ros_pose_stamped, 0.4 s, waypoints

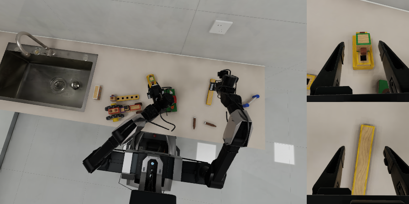R 571 -342 95, 61 -3 -79, 2 -100 6, 55. L 498 61 127, 87 37 -34, 40 -92 1, 46. Camera 239 20 950, 18 3 -98, 13 -99 -1
right_pose: {position: {x: 0.5706, y: -0.3417, z: 0.0953}, orientation: {x: 0.946, y: 0.017, z: 0.323, w: 0.024}}
right_gripper: {position: 0.0547}
left_pose: {position: {x: 0.4984, y: 0.0612, z: 0.1274}, orientation: {x: -0.800, y: -0.169, z: -0.565, w: 0.112}}
left_gripper: {position: 0.0457}

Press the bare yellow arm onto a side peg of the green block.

right_pose: {position: {x: 0.5936, y: -0.3520, z: 0.0608}, orientation: {x: 0.938, y: -0.055, z: 0.341, w: 0.020}}
right_gripper: {position: 0.0557}
left_pose: {position: {x: 0.5259, y: 0.0657, z: 0.0980}, orientation: {x: -0.799, y: -0.170, z: -0.566, w: 0.114}}
left_gripper: {position: 0.0466}
